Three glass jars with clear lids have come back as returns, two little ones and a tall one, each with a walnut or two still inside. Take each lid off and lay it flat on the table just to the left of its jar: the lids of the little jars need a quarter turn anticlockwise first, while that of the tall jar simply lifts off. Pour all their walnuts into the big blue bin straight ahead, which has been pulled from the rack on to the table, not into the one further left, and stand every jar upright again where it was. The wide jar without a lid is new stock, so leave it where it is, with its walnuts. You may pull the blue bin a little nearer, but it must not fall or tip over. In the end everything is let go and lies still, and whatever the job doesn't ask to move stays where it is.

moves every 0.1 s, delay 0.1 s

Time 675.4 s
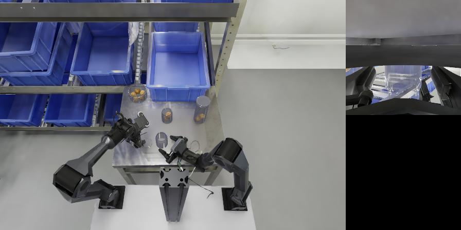C557 R494740361424529558439497421078 L454727366503593537443471577078

R551491542503513496500
R528493562503510498500
R506492571503506500500
R487489569503501503500
R481493561501499504500
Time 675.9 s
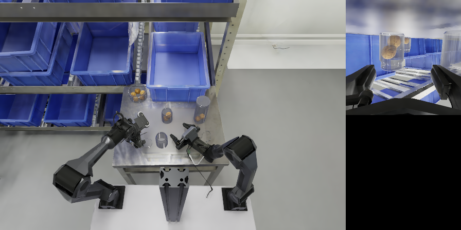C557 R507734381432525569429501430078 L454727366503593537443471577078

R485498543499498504500
R489500530499499503500
R495500516
R497499509
R499498506
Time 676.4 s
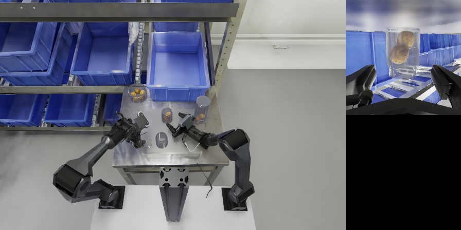C557 R502734395430522567430497428078 L454727366503593537443471577078

R500497505
R500496505
R500496505
R500497504
R501497503
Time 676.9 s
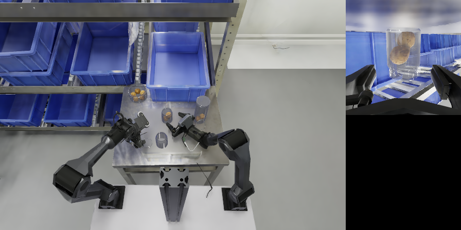C557 R502734395430523568430497428078 L454727366503593537443471577078

R501498502
R501499501
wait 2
R495499507 L499500500500500500493
R489500514 L499500500500500500493
R480508521
R474517524
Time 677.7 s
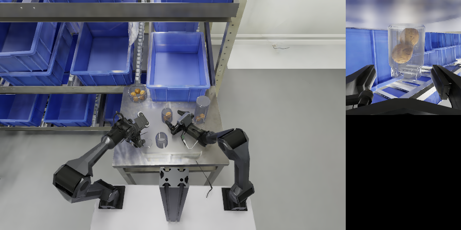C557 R500733399430521568430498429078 L454727366503593537443471577072

R475519520
R478516515
R484511509
R488507506
R492502502501499501471
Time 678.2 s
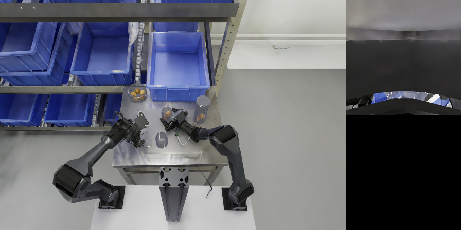C557 R493740407431523568430497429078 L454727366503593537443471577072

R494499499501499501471
R496496498501499501483
R496496498501499500486
R496496498501499500486
R496496498501499500486
